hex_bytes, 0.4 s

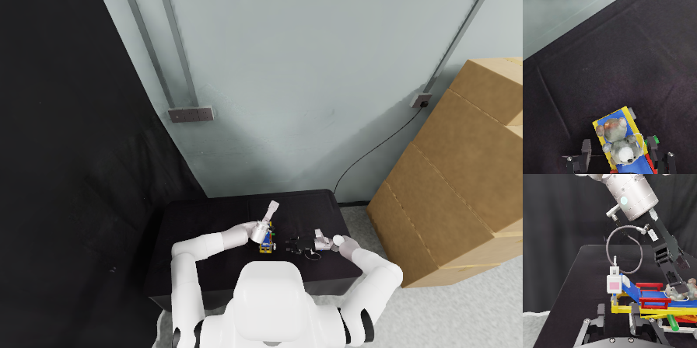R 119 1055 446, -100 1 -3, -3 -3 100, 32. L 0 1055 569, 12 80 59, 90 16 -40, 69. Camera 1181, -2 74 67, 100 3 0

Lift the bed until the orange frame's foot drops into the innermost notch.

8008008008008008008D87D68147C471E7F8B82000
